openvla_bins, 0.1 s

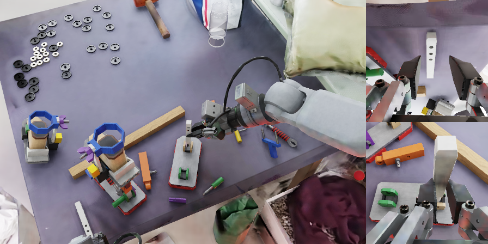R 20 32 1078, -76 28 58, 11 -83 55, 15. L -240 300 963, -24 11 96, -89 38 -26, 36. Camera 1030, 0 -55 -84

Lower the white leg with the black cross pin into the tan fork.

128 129 130 128 128 128 0 128 128 128 128 128 128 90
